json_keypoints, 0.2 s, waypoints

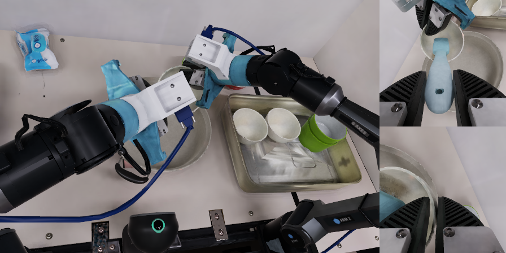R 352 -56 217, 60 36 -71, 79 -39 47, 9. L 210 56 280, 61 -53 -59, -79 -45 -42, 30. Camera -107 193 734, 48 -35 -80, -18 -94 30
{"right": {"points": [279.5, -100.1, 302.3, 340.2, -50.8, 210.0, 363.1, -62.2, 223.6]}, "left": {"points": [137.5, 119.2, 351.3, 190.3, 44.6, 269.6, 230.3, 67.0, 290.6]}}

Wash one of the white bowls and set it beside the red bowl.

{"right": {"points": [279.7, -101.0, 301.6, 344.2, -53.4, 211.7, 360.0, -61.4, 221.0]}, "left": {"points": [140.9, 113.5, 345.3, 205.3, 45.7, 269.3, 221.2, 54.5, 277.7]}}
